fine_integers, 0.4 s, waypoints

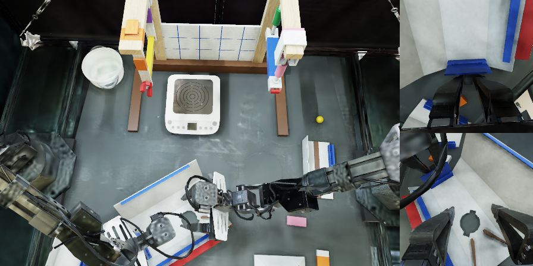R -94 64 53, -10 83 -55, 99 4 -12, 60. L -188 180 35, 6 -7 -100, -84 -54 -1, 13. Camera -183 23 836, 36 2 -93, 5 -100 0
-9439,6387,5281,-16068,-15714,-7370,5975,-18818,17953,3491,27312,-14840,1241,1335

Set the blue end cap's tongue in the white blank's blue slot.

-9427,6411,5284,-16060,-15715,-7378,6032,-18689,17958,3480,27307,-14838,1239,2704
